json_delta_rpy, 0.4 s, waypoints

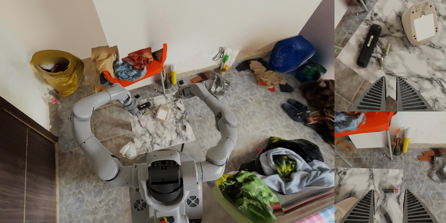R 692 -141 120, 48 13 -87, 25 -97 -1, 66. L 536 186 117, 12 -12 -99, -70 -71 0, 24. Camera -164 -7 1408, 48 -3 -87, -6 -100 -1

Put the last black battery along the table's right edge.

{"right": {"position": {"x": -4.6, "y": -4.3, "z": 12.5}, "rotation": {"roll": -0.5, "pitch": 0.1, "yaw": 0.3}, "grip": 0.56}, "left": {"position": {"x": 0.1, "y": -0.1, "z": 0.0}, "rotation": {"roll": 0.0, "pitch": 0.0, "yaw": 0.1}, "grip": 0.22}}
